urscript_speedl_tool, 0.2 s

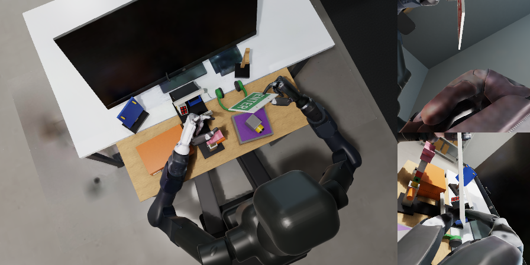R 240 1191 381, -97 17 -15, -22 -55 81, 4, tips 15 102 167, 16 125 181, 0 92 117, -19 97 120, -36 104 117. L 51 1090 247, 94 -28 19, -32 -54 78, 28, tips -3 94 163, -2 142 175, 10 97 113, 24 100 112, 41 104 109. Camera 1456, 0 98 20, 100 0 0

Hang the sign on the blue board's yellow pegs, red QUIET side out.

speedl(in_tool([-0.026, 0.009, 0.128, -0.09, -0.42, -0.14]), a=5) # right
rq_move(255) # right
set_thumb([0.000, 0.000, 0.000]) # right
set_index([0.000, 0.000, 0.000]) # right
set_middle([0.000, 0.000, 0.000]) # right
set_ring([0.000, 0.000, 0.000]) # right
set_little([0.000, 0.000, 0.000]) # right
speedl(in_tool([0.081, 0.010, 0.028, 0.15, 0.53, 0.13]), a=5) # left
rq_move(165) # left
set_thumb([0.000, 0.000, 0.000]) # left
set_index([0.000, 0.000, 0.000]) # left
set_middle([0.000, 0.000, 0.000]) # left
set_ring([0.000, 0.000, 0.000]) # left
set_little([0.000, 0.000, 0.000]) # left
